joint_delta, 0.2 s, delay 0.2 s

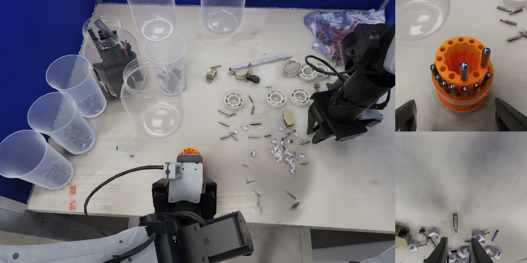R joints -4 107 71 -60 -8 66, 308 -227 43, -9 15 -98, -94 -34 3, 19. L joints -72 85 28 -14 -52 -65, 200 45 44, 81 6 -58, 6 -100 -2, 67. Camera 51 4 564, 44 4 -90, 5 -100 -2

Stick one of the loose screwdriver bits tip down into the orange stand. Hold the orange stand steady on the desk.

R505505500506493505499 L496504496507483494499
